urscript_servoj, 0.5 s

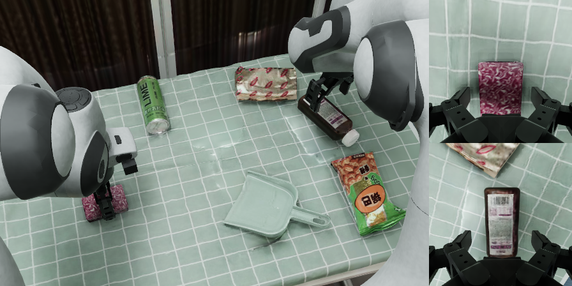R joints -10 27 0 -115 0 142 -81, 597 -354 80, 0 0 -100, 44 -90 0, 85. L joints -3 19 -5 -144 5 162 23, 457 178 25, 0 -1 -100, -98 -18 0, 85. Camera -145 49 1019, 58 -10 -81, -18 -98 0
servoj([-0.1674, 0.4789, -0.0045, -2.0100, 0.0063, 2.4847, -1.4196]) # right
rq_move(0) # right
servoj([-0.0489, 0.3249, -0.0942, -2.5054, 0.0831, 2.8273, 0.3940]) # left
rq_move(0) # left

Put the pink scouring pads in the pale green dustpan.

servoj([-0.1669, 0.4770, -0.0045, -2.0100, 0.0063, 2.4831, -1.4196]) # right
servoj([-0.0502, 0.3194, -0.0933, -2.5133, 0.0826, 2.8286, 0.3938]) # left
rq_move(122) # left
